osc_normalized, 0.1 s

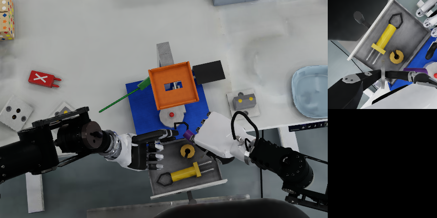R 302 -70 127, -15 23 -96, 68 73 7, 4, tips -15 131 189, -17 164 199, -26 128 150, -48 134 144, -69 139 137. L 345 0 124, 47 -88 -12, -3 12 -99, 38, tips 57 126 193, 60 186 202, 60 136 146, 80 139 136, 101 145 128. Camera 95 35 1181, 29 -1 -96, -5 -100 0

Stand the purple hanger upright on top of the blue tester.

[0.000, 0.000, 0.000, 0.000, 0.000, 0.000, 1.00, 0.000, 0.000, 0.000, 0.000, 0.000, 0.000, 0.000, 0.000, 0.000, 0.000, 0.000, 0.000, 0.000, 0.000, 0.000, 0.004, -0.041, -0.002, 0.000, 0.000, 0.000, 0.25, 0.000, 0.000, 0.000, 0.000, 0.000, 0.000, 0.000, 0.000, 0.000, 0.000, 0.000, 0.000, 0.000, 0.000, 0.000]
